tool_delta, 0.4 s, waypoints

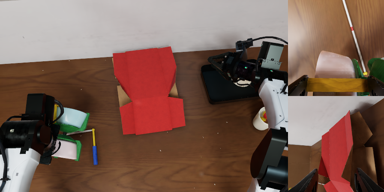R 238 673 491, -73 39 57, 49 87 3, 40. L -303 674 198, -33 92 19, 15 -15 98, 61. Camera 896, -1 88 47, 100 1 0

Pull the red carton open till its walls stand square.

R498515565508497506501 L529506546518513489487
